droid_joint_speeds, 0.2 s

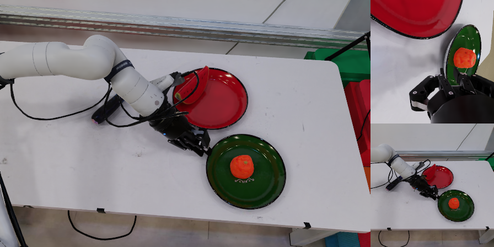R joints -143 -37 -17 -109 -55 -52 62, 486 -30 51, 18 -66 -73, 19 -71 68, 28. Camera 168 -177 796, 42 28 -86, 57 -82 1

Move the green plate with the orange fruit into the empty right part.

[-0.10, -0.10, -0.06, -0.06, -0.16, 0.23, 0.13, 0.74]
